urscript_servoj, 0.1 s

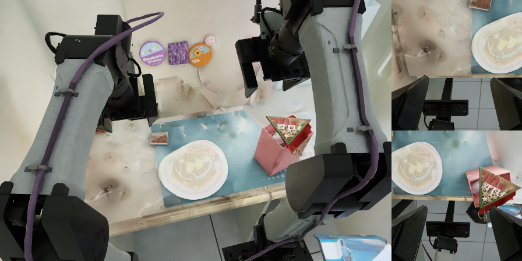R joints -12 86 110 -87 -6 -11, 277 -215 302, 47 2 -88, 2 -100 -1, 87. L joints -15 87 94 -73 -6 -11, 300 101 236, 42 -1 -91, -4 -100 -1, 87. Camera -114 32 702, 60 -13 -79, -22 -98 -1
servoj([-0.2036, 1.4971, 1.9142, -1.5132, -0.1124, -0.1893]) # right
rq_move(0) # right
servoj([-0.2655, 1.5145, 1.6469, -1.2815, -0.0998, -0.1976]) # left
rq_move(0) # left

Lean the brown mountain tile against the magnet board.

servoj([-0.2799, 1.5603, 1.5684, -1.1305, -0.0853, -0.1802]) # left
